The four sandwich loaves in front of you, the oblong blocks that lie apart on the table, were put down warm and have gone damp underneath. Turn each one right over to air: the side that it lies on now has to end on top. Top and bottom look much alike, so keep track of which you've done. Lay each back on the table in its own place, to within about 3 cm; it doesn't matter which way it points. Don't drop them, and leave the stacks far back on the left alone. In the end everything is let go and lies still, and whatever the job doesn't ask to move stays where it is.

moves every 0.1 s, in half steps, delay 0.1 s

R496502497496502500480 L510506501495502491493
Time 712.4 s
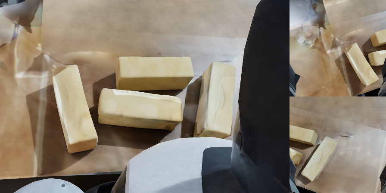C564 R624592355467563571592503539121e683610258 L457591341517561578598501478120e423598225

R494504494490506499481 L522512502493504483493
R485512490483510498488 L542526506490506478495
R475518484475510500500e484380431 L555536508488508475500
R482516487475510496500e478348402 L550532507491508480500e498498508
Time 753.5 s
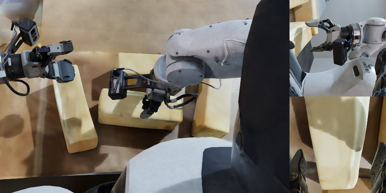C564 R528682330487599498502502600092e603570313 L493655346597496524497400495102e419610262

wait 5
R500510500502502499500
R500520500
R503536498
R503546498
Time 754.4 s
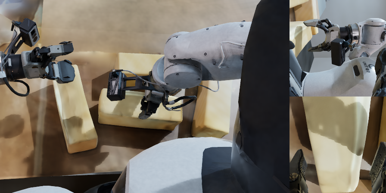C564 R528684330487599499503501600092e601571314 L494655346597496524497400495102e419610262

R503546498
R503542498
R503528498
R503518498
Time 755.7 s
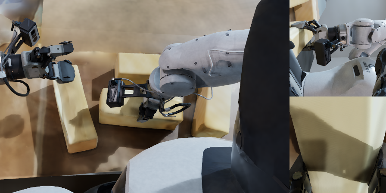C564 R529693329488599499503502600080e599575316 L494655346597496524497400495102e419610262

R498430501492500502490
R495440507495502503490
R496438505488502502490
R498430501479500503490
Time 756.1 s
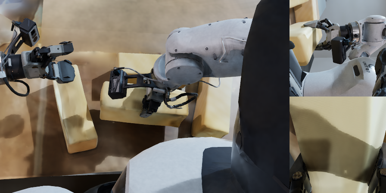C564 R529682329488599492503508600080e603571314 L494655346597496524497400495102e419610262

R493428508480502504490
R491428512477508504490
R491426512472512504490
R492450514481510503490
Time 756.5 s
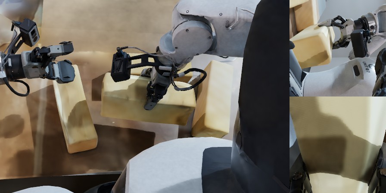C564 R529668329487596475506526596080e608570314 L494655346597496524497400495102e419610262

R485464522482514505490
R480462525475522505490
R476464536476528506490
R476474536477530508490
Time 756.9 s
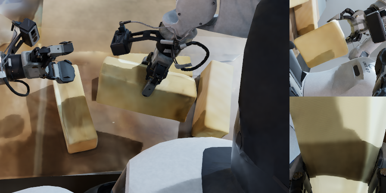C564 R526660334480590462518542589080e609574317 L494655346597496524497400495102e419610262

R478484535475528509490
R478490535475528509490
R479496532476530511490
R482498530477530513490
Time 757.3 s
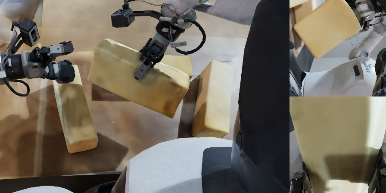C564 R522657342466581452532558575080e609581321 L494655346597496524497400495102e419610262

R487498526477528513490
R488498520478528514490
R492498514479530516490 L504500500
R497498506479528516490 L507500501
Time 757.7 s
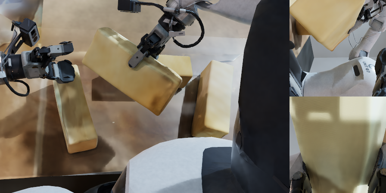C564 R519657347449569449540571557080e614587324 L494655346597496524497400495102e419610262

R499498503479528516490 L516498500
R500498500480528518490 L522500502
R502498499481528520490 L528500501
R502498499481528520490 L530500501
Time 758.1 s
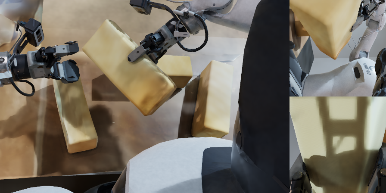C564 R520656349431555454540583538080e623590324 L497655346597496524497400495102e420610262

R502498499484526520490e544512494 L528498501
R501498497486524519490e539510492 L523498501
R503498498491516512490 L514500501
R502496499492516514490 L512500500
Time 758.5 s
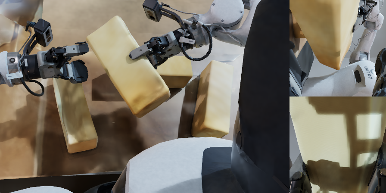C564 R521657350417541462535591522080e632593323 L502655347597496524497400495102e420610264

R498494501492518518490 L512500500
R501496497491518517490 L512500500
R501496497490522519490 L510502501
R502494499490526524490 L509502500
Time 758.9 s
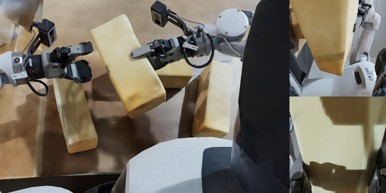C564 R521656350408529473527595513080e637596322 L504655347597496524497400495102e420610265

R502496499489526525490 L508500498
R501496497491526525490 L506500499
R501498497492528527490 L504500500
R502498495494526526490 L503502501
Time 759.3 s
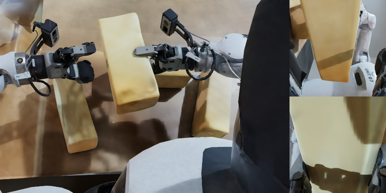C564 R522656351401511491511599504080e643602321 L506655347597496524497400495102e420610265

R502498495495520519490
R502498495496512514490
R501496497498506508490e497500502 Le499508494
Re495494503 Le499508494
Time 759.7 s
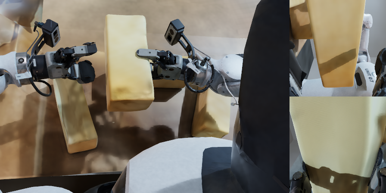C564 R523656351400499504499600500080e645607321 L507655347597496524497400495102e420610265

R499494498
R499492498
R499492498
R500494500
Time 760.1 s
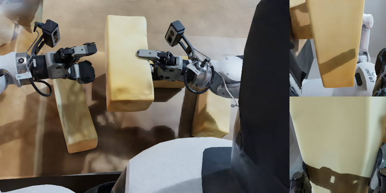C564 R523657351400499504499600499080e645606321 L506655347597496524497400495102e420611265

R500496500
hold
hold
hold
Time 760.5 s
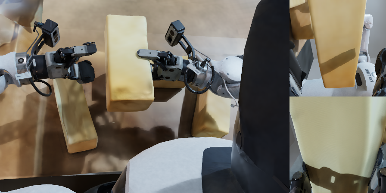C564 R523656351400498504498600499080e645606321 L506655347597496524497400495102e420611265

hold
L517500502
L533502502
L557502500
L570502502
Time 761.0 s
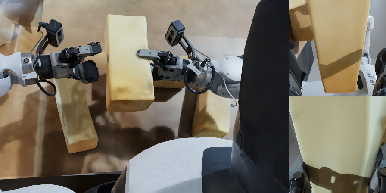C564 R523656351400498504498600499080e645606321 L510656348597496525498400495102e421611266

L556500498
L536498498
L516500500500500500460
L508498498500502500460
